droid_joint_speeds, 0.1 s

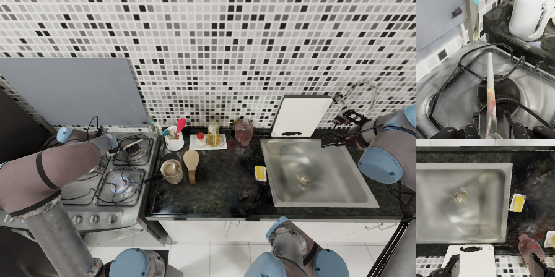R joints 45 -126 111 -95 -71 -41, 373 -397 451, 45 0 -89, 0 100 1, 87. L joints 117 -51 93 -139 -125 257, 620 625 84, 35 -45 -82, -78 -62 0, 34. Camera -49 71 1006, 63 1 -78, 1 -100 0

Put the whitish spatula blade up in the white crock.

[0.00, 0.00, 0.00, 0.00, 0.00, 0.00, 0.00, 0.00, 0.02, 0.00, -0.03, 0.00, 0.00, 0.62]
